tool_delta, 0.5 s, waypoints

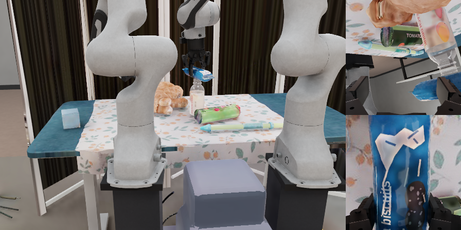R 109 256 1440, 7 100 2, 93 -7 37, 48. L -72 278 1419, 84 43 -33, 46 -25 85, 73. Camera 458, 0 30 95, 100 1 0

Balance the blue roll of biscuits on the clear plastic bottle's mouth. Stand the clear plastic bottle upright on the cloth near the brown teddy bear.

R499501503500500500537 L501500500500500500501
